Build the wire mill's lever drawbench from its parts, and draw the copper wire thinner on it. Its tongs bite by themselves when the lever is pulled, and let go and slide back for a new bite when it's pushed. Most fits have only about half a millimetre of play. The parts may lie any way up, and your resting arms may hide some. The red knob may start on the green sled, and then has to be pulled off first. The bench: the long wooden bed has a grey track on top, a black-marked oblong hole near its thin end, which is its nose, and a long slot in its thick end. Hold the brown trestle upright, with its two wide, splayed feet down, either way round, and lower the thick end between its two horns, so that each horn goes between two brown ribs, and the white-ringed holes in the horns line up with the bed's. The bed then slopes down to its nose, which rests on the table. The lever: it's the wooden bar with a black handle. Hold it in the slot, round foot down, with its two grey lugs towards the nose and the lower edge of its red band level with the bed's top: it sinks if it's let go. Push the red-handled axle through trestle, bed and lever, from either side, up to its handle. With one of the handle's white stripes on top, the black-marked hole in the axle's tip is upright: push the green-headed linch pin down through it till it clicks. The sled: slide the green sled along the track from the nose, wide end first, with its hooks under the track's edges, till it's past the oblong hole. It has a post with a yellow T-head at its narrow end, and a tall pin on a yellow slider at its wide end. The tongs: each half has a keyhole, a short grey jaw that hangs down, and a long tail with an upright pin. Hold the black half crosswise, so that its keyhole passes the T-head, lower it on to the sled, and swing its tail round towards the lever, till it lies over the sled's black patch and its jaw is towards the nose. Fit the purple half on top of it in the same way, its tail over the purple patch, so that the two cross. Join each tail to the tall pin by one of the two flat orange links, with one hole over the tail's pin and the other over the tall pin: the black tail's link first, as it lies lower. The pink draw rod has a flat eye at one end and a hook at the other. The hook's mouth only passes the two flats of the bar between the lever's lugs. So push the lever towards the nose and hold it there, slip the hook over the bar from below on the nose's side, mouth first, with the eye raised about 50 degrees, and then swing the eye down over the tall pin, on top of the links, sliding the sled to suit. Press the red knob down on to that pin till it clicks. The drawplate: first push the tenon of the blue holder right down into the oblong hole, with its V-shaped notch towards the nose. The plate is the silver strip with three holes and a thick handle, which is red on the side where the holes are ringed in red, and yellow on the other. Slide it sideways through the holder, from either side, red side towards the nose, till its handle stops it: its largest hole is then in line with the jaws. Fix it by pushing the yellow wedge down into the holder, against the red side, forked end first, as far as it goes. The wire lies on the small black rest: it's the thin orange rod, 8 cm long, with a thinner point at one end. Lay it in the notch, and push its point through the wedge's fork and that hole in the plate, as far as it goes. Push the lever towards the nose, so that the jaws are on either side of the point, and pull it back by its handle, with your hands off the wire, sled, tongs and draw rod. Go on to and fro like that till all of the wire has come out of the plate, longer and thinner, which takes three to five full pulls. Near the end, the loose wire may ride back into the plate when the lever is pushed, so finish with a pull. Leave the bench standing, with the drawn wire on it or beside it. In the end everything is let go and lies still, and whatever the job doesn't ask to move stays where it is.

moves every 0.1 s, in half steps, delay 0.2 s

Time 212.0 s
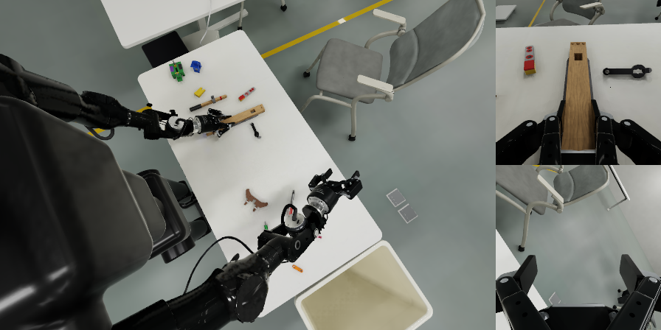C576 R580658288567527569558424472082e494606216 L483707355579551535459501591035e390631324

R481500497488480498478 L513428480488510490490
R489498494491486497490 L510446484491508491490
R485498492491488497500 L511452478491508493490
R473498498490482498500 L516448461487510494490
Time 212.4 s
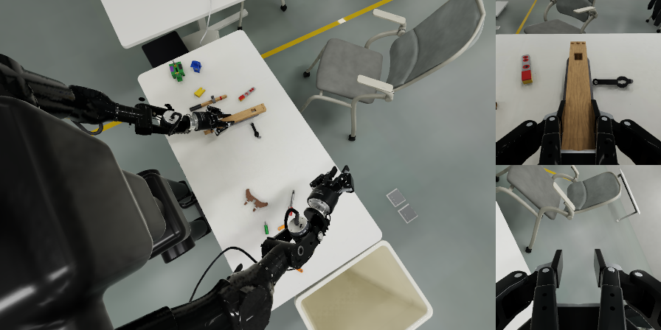C576 R577658289560531574560421484036e496605210 L483698353581551529463506593035e383628327

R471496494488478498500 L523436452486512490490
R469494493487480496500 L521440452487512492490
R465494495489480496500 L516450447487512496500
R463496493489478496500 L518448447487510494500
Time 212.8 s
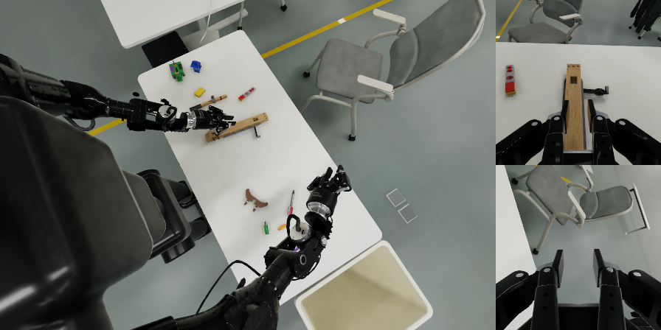C576 R571658289550535579560420498035e498604203 L486688345585550519470516594025e378626329

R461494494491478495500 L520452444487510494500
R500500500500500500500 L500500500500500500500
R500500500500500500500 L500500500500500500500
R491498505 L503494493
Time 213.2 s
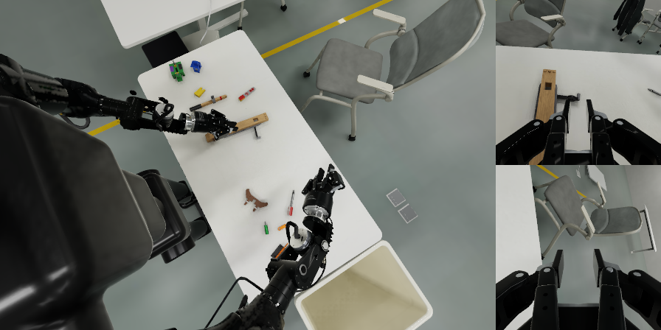C576 R564657289541539583557418510035e499601197 L489680335587549509476524594023e376625330

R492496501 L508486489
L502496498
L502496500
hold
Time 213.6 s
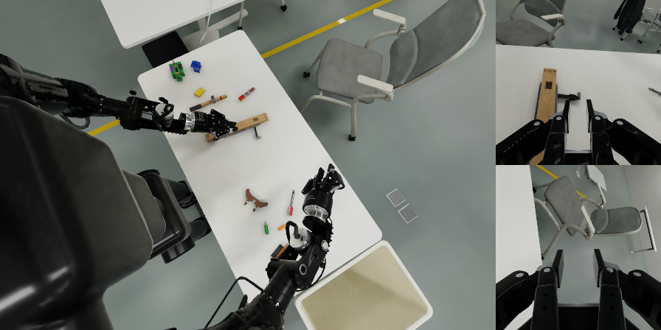C576 R564656289540539583557418510035e499601197 L489680335586549509476524594023e376625330

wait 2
L494508503506498499526
L487520506512496500526
L469542509514494502517
L459554512514494502500
